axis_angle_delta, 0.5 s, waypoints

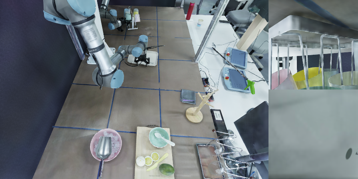R 428 -127 14, 0 1 -100, 99 -13 0, 87. L 236 568 110, 57 81 -14, -81 58 3, 71. Camera 419 -1130 1006, -4 58 -82, 100 7 0

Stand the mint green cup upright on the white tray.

right position: -0.4 -4.5 2.7; rotation: -0.06 -0.55 -0.83 0.1; gripper: 8.7
left position: -0.1 -0.1 4.5; rotation: -0.92 -0.36 0.15 0.2; gripper: 3.1
